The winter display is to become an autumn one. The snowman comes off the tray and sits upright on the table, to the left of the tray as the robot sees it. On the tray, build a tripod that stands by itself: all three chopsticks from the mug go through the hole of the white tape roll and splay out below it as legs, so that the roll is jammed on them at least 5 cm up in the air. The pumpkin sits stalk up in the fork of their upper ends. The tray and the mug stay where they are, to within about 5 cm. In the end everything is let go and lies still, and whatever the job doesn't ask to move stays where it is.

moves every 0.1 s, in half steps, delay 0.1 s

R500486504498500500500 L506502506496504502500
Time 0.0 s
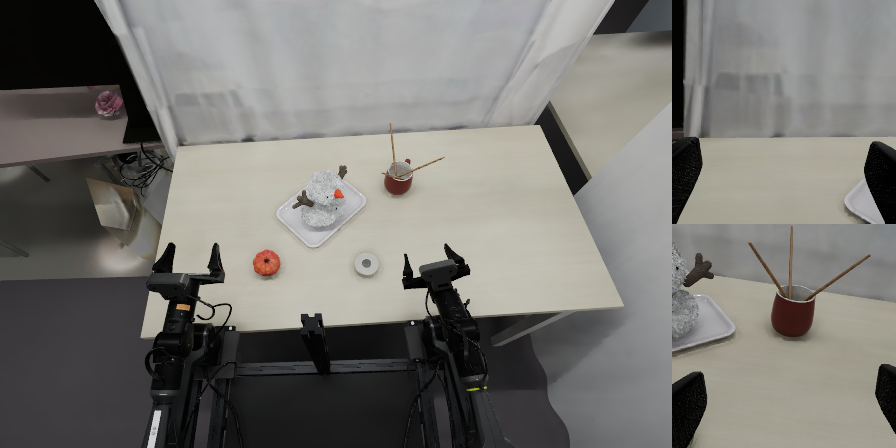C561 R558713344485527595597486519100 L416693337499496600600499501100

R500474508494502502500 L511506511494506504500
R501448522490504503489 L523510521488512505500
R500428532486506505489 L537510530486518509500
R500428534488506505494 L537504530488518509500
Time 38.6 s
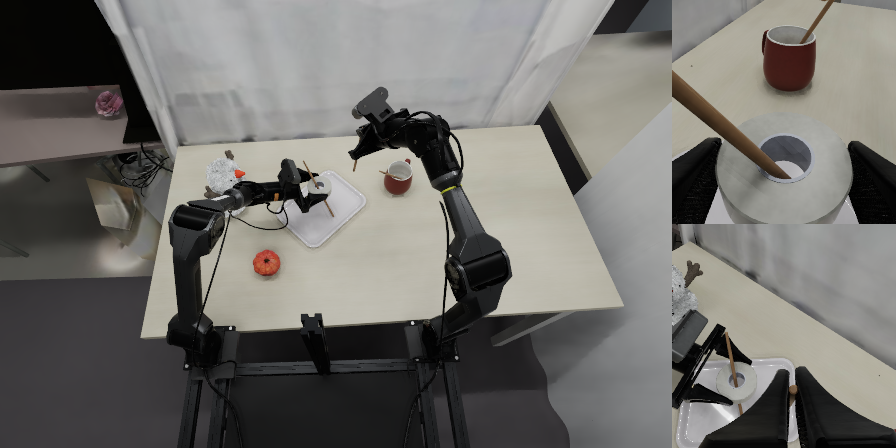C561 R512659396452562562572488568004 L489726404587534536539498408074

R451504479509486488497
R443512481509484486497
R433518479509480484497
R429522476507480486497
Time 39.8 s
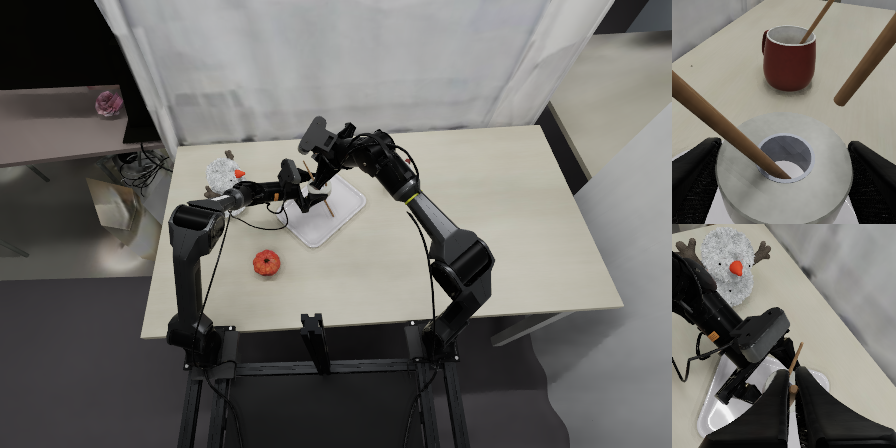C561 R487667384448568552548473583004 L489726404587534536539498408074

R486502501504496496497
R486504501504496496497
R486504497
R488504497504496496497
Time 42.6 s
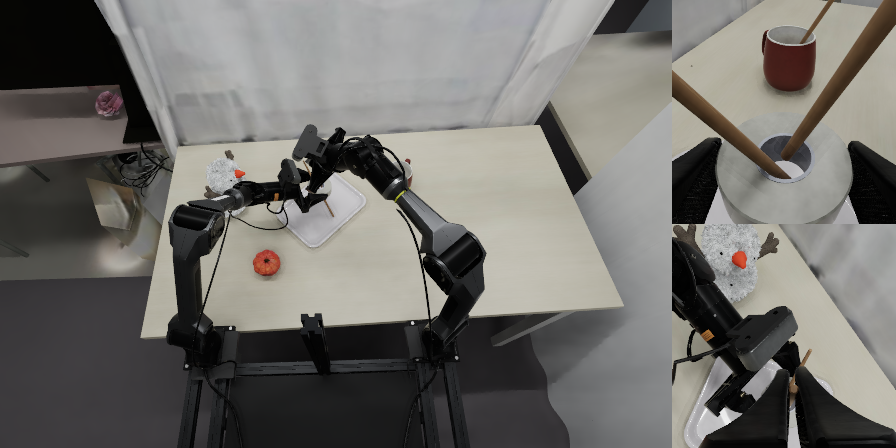C561 R483677388447568550543470585004 L489726404587534536539498408074

R503552512500502502497
R503560512502502500497
R503568512506502500497
R503570512510502501497
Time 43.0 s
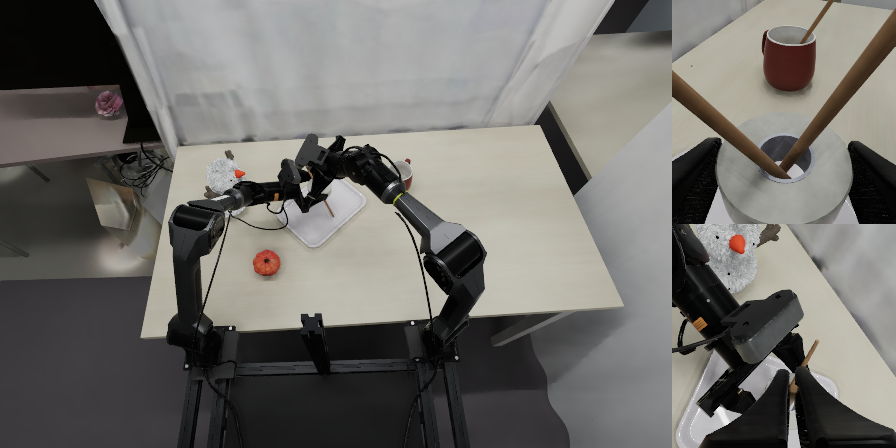C561 R483687390448568551543469585004 L489726404587534536539498408074

R505570516512502501497
R505568516512500501497
R505562518512500501497
R505564518512500501497
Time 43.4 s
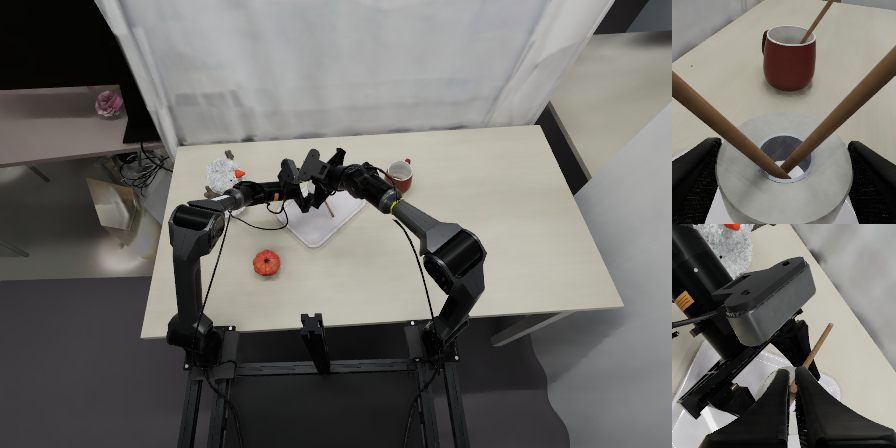C561 R483699392448565555542464583004 L489726404587534536539498408074

R507556518508502500497
R507548516506502500497
R507530512
R508520508
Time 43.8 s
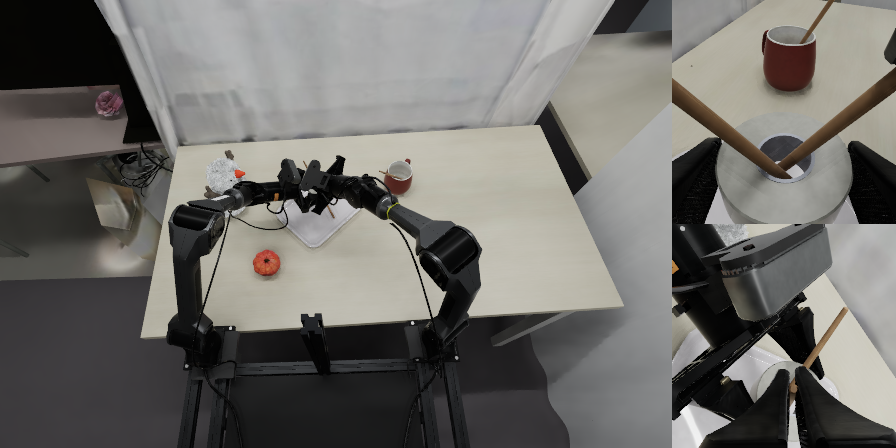C561 R483707394448562558541459581004 L489726404587534536539498408074

R506512504
R506508502
R506508502498504502517
R506506500496504502517
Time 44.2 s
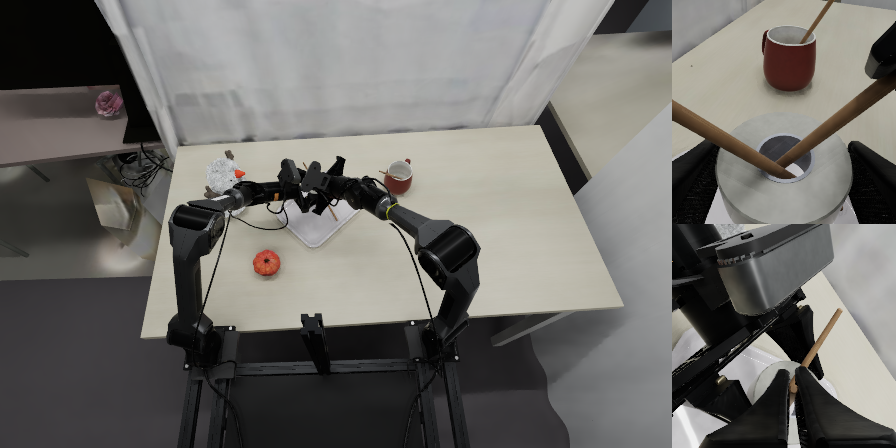C561 R483708395447561559541458581008 L489726404587534536539498408074

R506506500496504502511
R506508500
R506508500
R506506500
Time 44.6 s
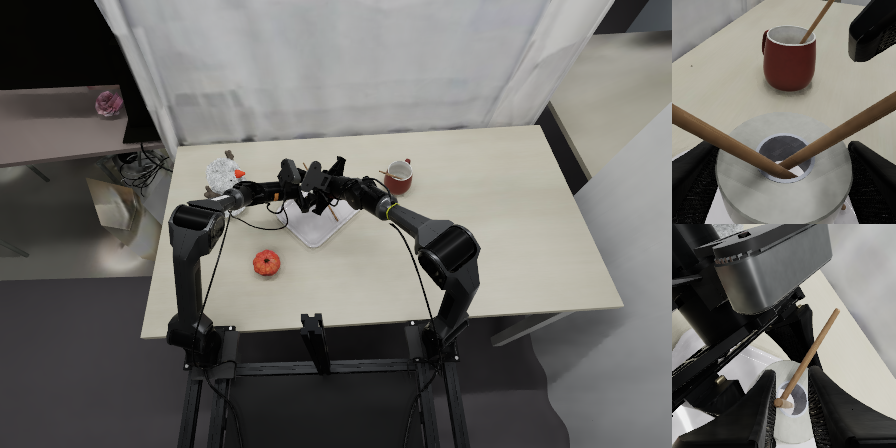C561 R484709395447561559542458581019 L489726404587534536539498408074

R504498496
R504492492
R511478481
R518464471502500498500
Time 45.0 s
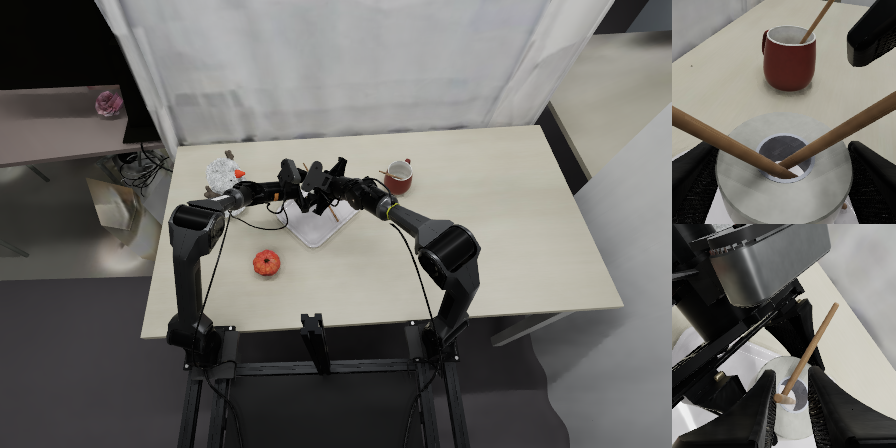C561 R485709395448562559544460581019 L489726404587534536539498408074

R540456462510500497500
R558456461518502497500
R574472468526502497500
R579482478532500498500
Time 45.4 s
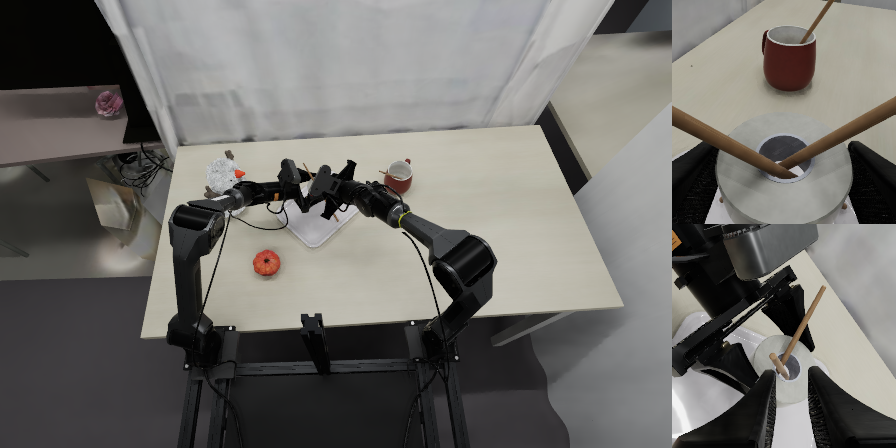C561 R492705389450560562544456578019 L489726404587534536539498408074

R573486488532500500500
R572486496534498502507
R576488500534498504507
R572488502534498506500
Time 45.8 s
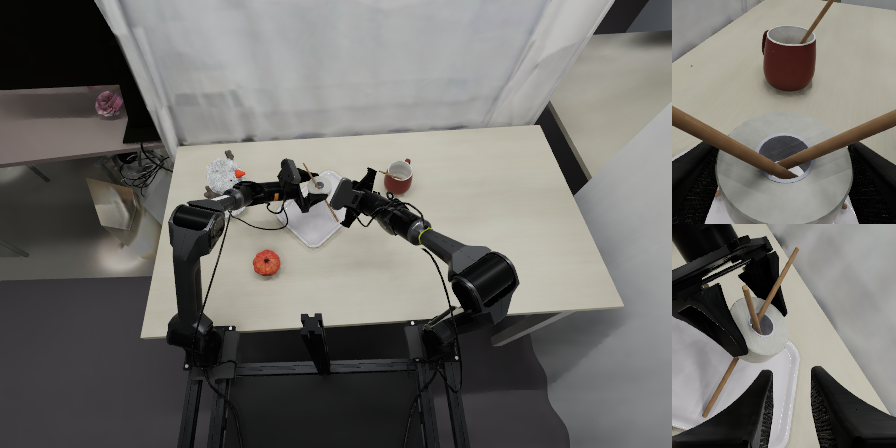C561 R505706387451551571544444570023 L489726404587534536539498408074

R572490508530494508500
R571492514526492509500
R554490511520490509500
R547492520515488511506
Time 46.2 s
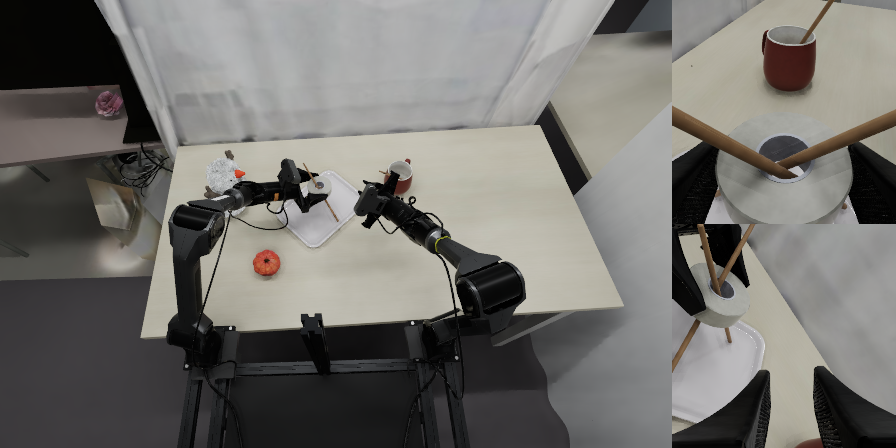C561 R521706390449537577545435561025 L489726404587534536539498408074

R547498530513488513506
R542504532509488512500
R533506530507486510500
R525500527505486510500
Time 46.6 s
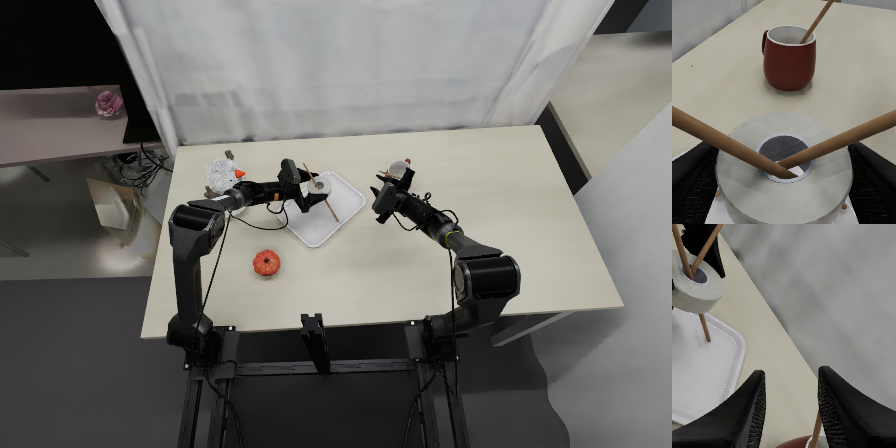C561 R528707394443530576547435560030 L489726404587534536539498408074

R519494527505488510500
R513492523506490508500
R511494521504490506500
R507494516504492504500
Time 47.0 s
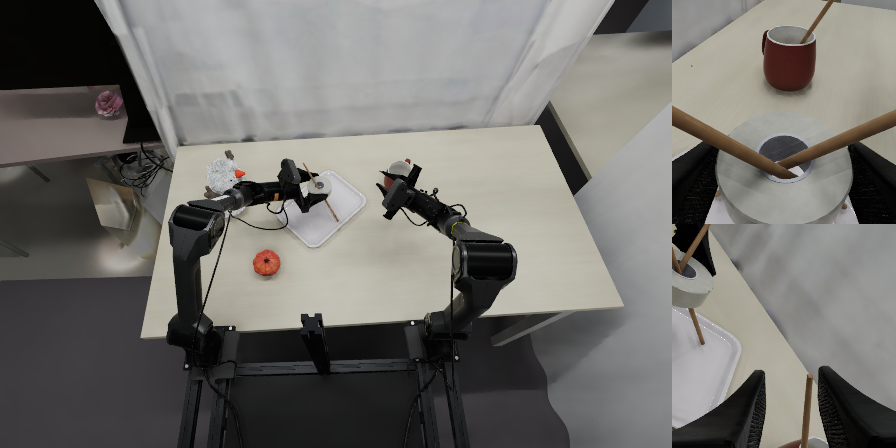C561 R532708398437526573547437562030 L489726404587534536539498408074

R507494516504494504500
R507494514504494504500
R507494516504494504500
R507494514504492504500
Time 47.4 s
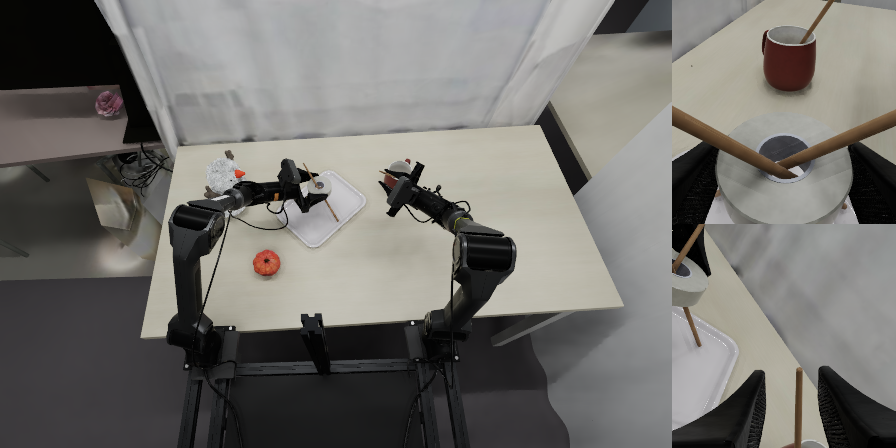C561 R533709400435524572547438563030 L489726404587534536539498408074

R503494510504494502500
R500494506
R498492504
R498492506
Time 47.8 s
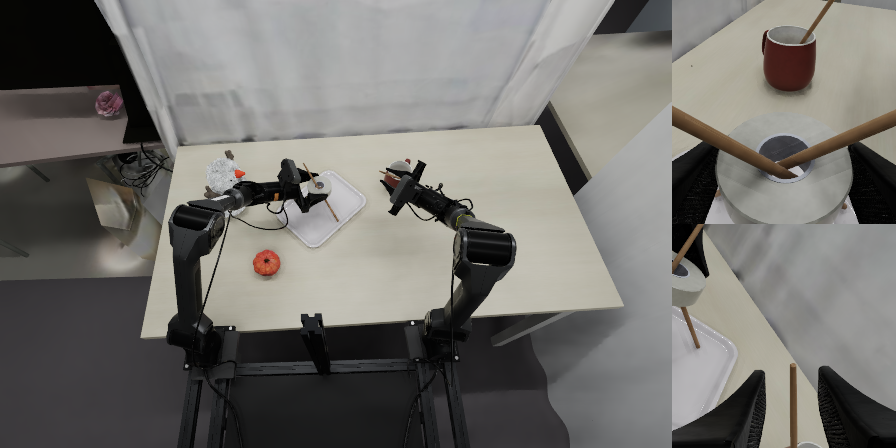C561 R534709401433523571547439564030 L489726404587534536539498408074

R498492506
R498492504
R498496502
hold
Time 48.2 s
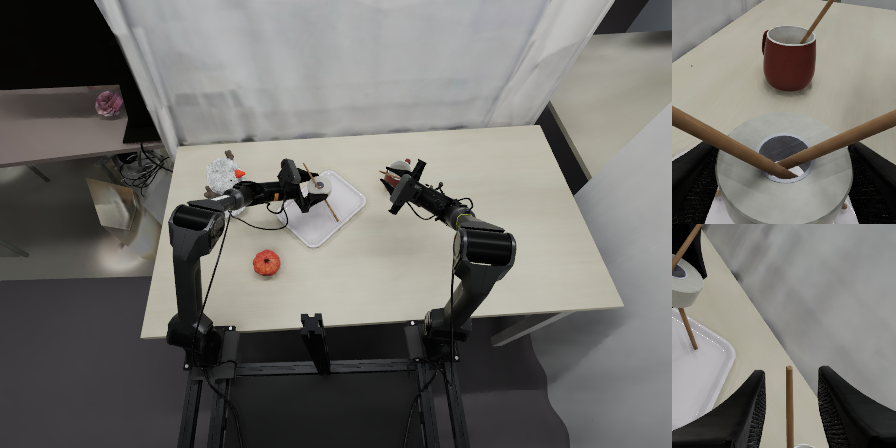C561 R534708401433522571546438564030 L489726404587534536539498408074

hold
hold
R498502506
R495506510
R491516520
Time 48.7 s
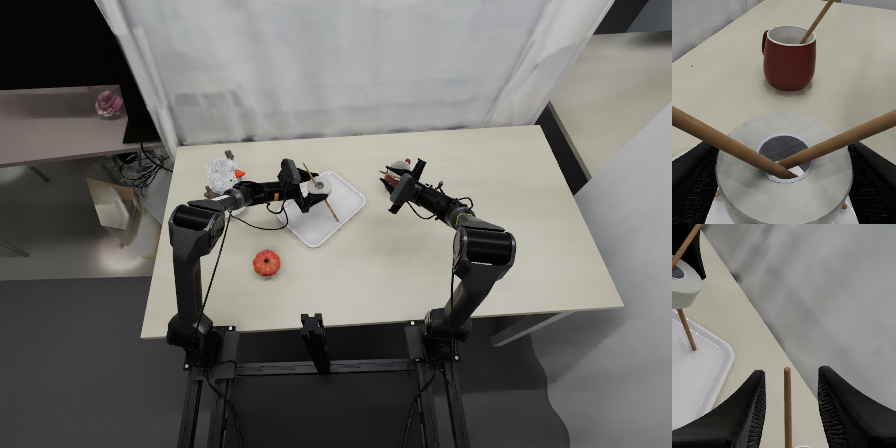C561 R534708402433522571546438563030 L489726404587534536539498408074

R488522529
R486524535
R486524537
R490520532
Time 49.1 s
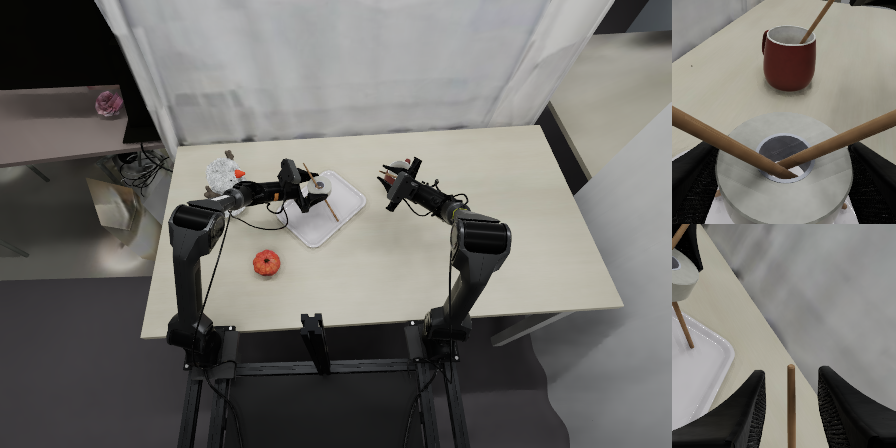C561 R532712406432522570546438564030 L489726404587534536539498408074

R493514524
R497508514500504498469
R500502508500504498469
R502502504500502498484
